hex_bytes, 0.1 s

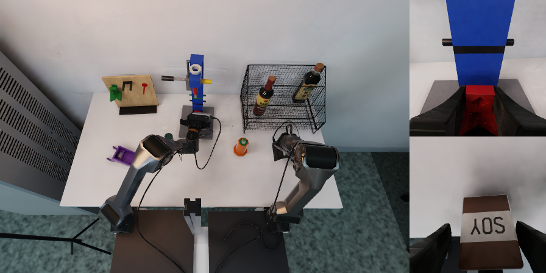R 455 926 364, 62 79 1, 0 -1 100, 79. L -20 909 594, 12 29 95, 99 1 -13, 30. Camera 965, 2 89 46, 100 -2 0

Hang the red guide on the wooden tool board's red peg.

8008008008008008003467E87FE8018007EE801D7E
